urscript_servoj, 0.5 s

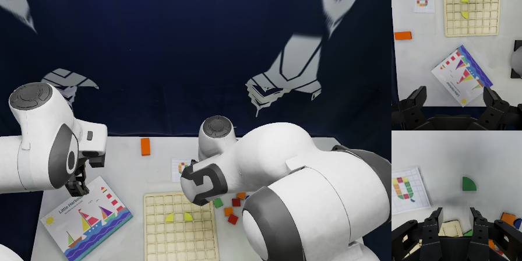R joints 14 7 5 -154 -3 161 -11, 391 -94 54, 0 0 -100, -21 -98 0, 40. L joints 1 -41 0 -154 -1 112 46, 321 231 298, -3 -1 -100, -100 1 3, 85. Camera -9 -18 1103, 48 -3 -88, -6 -100 0
servoj([0.2491, 0.1225, 0.0836, -2.6797, -0.0524, 2.8029, -0.1973]) # right
rq_move(134) # right
servoj([0.0132, -0.7109, -0.0048, -2.6937, -0.0104, 1.9491, 0.8051]) # left
rq_move(0) # left

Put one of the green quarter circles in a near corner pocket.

servoj([0.1613, 0.1825, 0.0823, -2.6227, -0.0500, 2.8040, -0.5008]) # right
